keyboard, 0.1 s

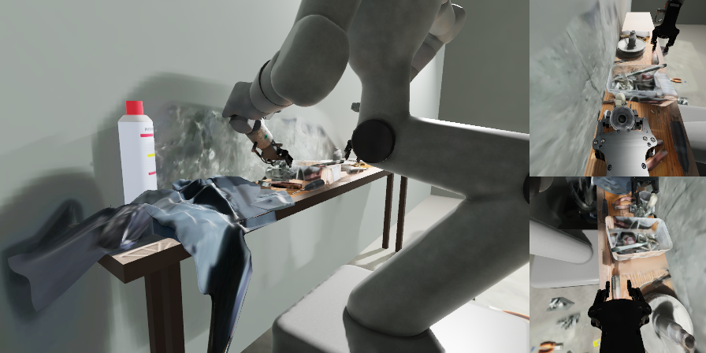R 328 129 1120, -51 74 -44, -74 -11 67, 40. L 51 132 977, 40 57 72, 88 0 -48, 52. Camera 200, 0 18 98, 100 0 0

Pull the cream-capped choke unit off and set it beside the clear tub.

R> a4 r5 s2 L> x41
